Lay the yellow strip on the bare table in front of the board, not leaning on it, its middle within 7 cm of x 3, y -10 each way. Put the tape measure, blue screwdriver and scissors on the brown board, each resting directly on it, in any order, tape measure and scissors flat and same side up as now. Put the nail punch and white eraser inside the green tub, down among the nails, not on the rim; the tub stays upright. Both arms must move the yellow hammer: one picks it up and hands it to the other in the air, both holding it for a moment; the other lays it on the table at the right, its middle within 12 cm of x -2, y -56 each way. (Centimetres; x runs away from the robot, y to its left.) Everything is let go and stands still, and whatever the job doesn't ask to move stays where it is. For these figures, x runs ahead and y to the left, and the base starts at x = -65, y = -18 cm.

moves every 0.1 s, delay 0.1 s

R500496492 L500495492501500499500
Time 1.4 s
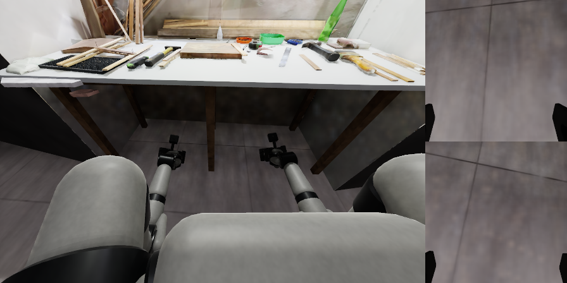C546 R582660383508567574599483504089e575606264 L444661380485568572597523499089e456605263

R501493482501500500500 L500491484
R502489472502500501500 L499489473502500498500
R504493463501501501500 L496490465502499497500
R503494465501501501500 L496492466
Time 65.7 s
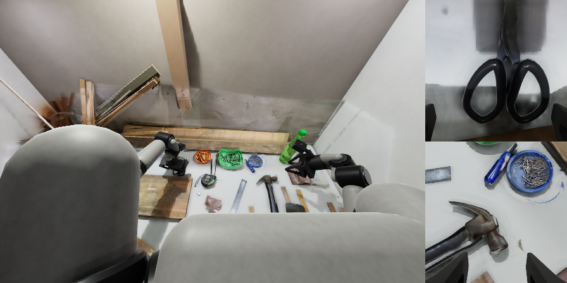C546 R577634342448577537558499582041e576608237 L447666356501600507595501470087e433581285

L507506499
L506505499
L506504499
L507503500
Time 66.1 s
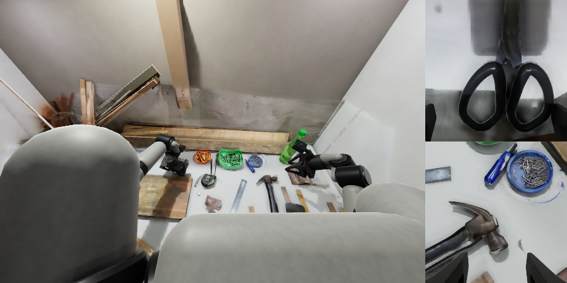C546 R577634342448577537558499582041e576608237 L447669356501600507595501470087e434581286

L507503499e501494504
L507502499e501494504
L505502499
L503502499
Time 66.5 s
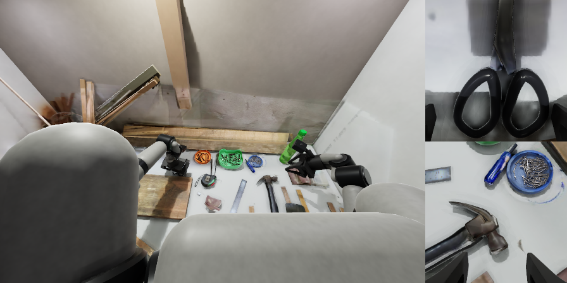C546 R577634342448577537558499582041e576608237 L448669357502600507595500470087e434580287

L500500500500500500500
hold
L501499499
L502500499
L503500500500500500474
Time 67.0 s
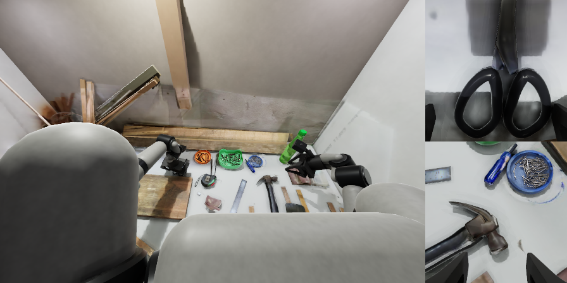C546 R577634342448577537558499582041e576608237 L448669357502600507595500470087e434580287

L502499500500500500474
L502499500500500500486
L502499500500500500493
L501499499500500500493
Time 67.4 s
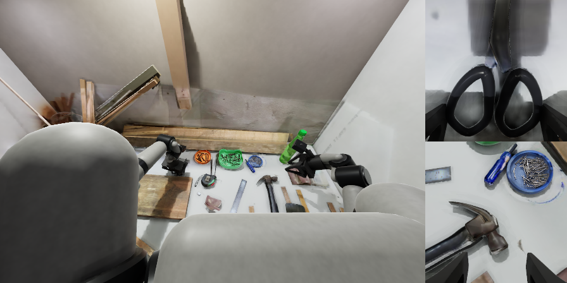C546 R577634342448577537558499582041e576608237 L447669357502600507595501470069e434580287

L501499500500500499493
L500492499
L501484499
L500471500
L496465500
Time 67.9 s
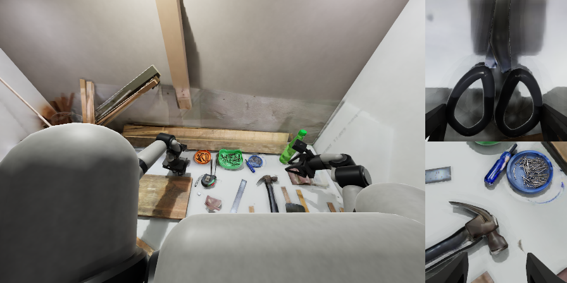C546 R577634342448577537558499582041e576608237 L449664357503600508595499470069e432579286

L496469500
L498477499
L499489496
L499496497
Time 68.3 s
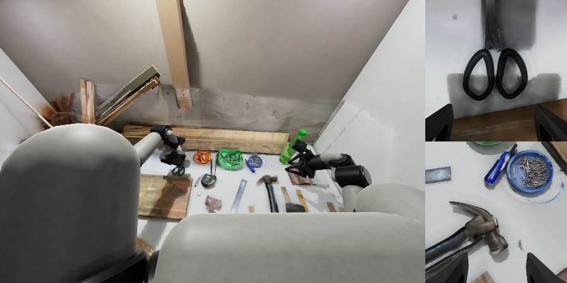C546 R577634342448577537558499582041e576608237 L448654358503600509595500470060e430578285

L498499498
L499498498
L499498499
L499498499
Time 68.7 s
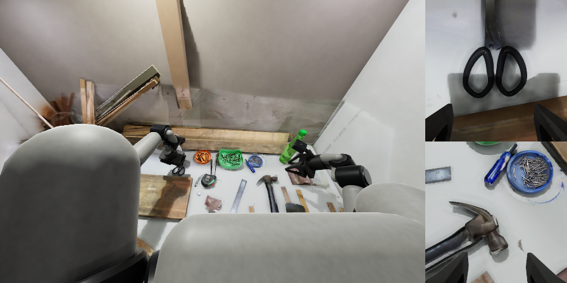C546 R577634342448577537558499582041e576608237 L448655357503600508595500470060e430578285

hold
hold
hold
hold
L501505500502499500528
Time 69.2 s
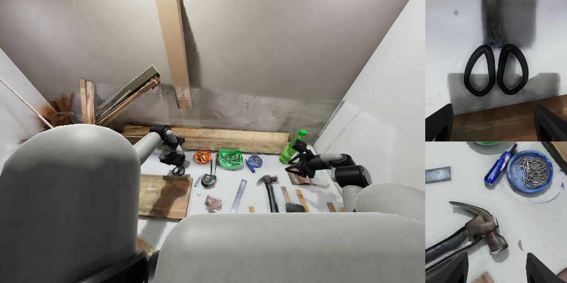C546 R577634342448577537558499582041e576608237 L448655357502600508595500470066e430579284

L502511500504498499528
L503516500506496498515
L502518500507496498500
L501517501507496498500
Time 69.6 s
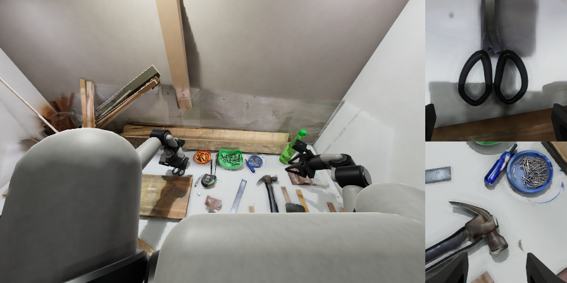C546 R577634342448577537558499582041e576608237 L449660357504599514597499474087e430582281

L501515501506497498500
L498507502504498500500
L498501502e503506495
L498497504e503505497
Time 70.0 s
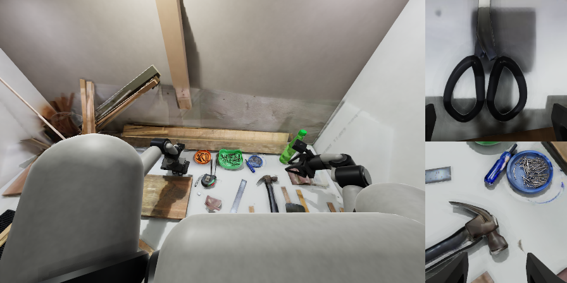C546 R577634342448577537558499582041e576608237 L448664357504598520597500476087e430585278

L501498502
L507500500
L505500500
L503499500
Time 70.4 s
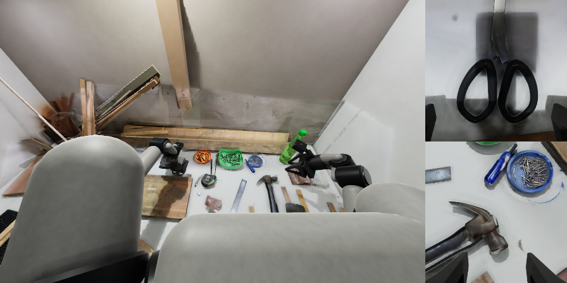C546 R577634342448577537558499582041e576608237 L448664358504598520597500477087e430586277

hold
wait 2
L500498501
L501501500
L502504499
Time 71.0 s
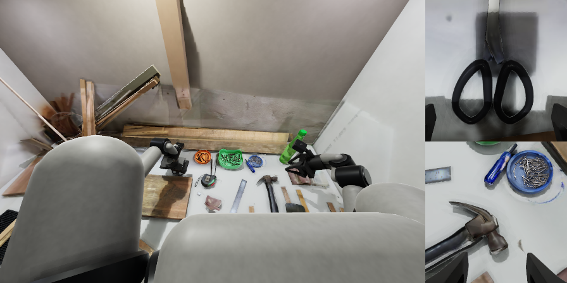C546 R577634342448577537558499582041e576608237 L449664358505598520597500477087e431587277

L502503499
L501505498e505507496
L500507499e506507496
L501507498
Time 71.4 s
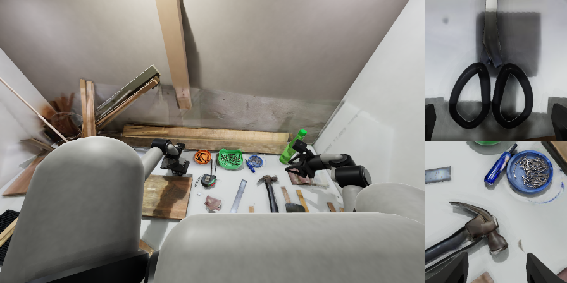C546 R577634342448577537558499582041e576608237 L450667357505598521597500476087e432588277

L501505500
L498506500
L498505500
L501504500
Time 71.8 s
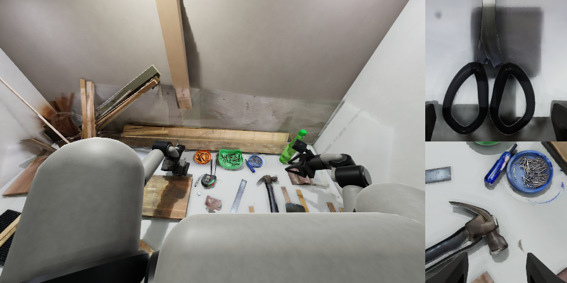C546 R577634342448577537558499582041e576608237 L449669357505598520597500477087e433590277

L501503500e505505497
L500503500e505505497
L500503499
L500500500
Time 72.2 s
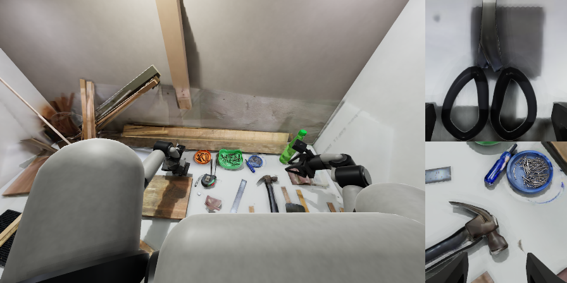C546 R577634342448577537558499582041e576608237 L449669357505598520597500476087e434590276

L500500500
hold
hold
hold
